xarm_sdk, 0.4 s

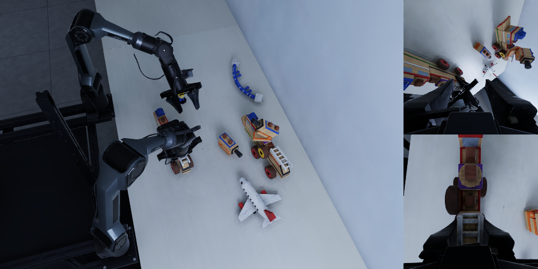R 261 -33 70, -5 27 -96, 98 21 1, 35. L 330 78 185, 23 -58 -78, 79 -37 50, 69. Camera 180 -662 1129, 15 54 -83, 97 -26 0
right.set_servo_cartesian([261.4, -33.5, 69.6, 179.5, -16.0, 102.1])
right.set_gripper_position(295)
left.set_servo_cartesian([329.9, 78.1, 184.9, 147.6, 21.8, 51.9])
left.set_gripper_position(586)

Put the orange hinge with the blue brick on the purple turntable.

right.set_servo_cartesian([265.7, -35.2, 76.1, 178.8, -15.7, 102.1])
right.set_gripper_position(389)
left.set_servo_cartesian([425.6, 14.8, 117.5, 169.9, 44.3, 97.2])
left.set_gripper_position(589)
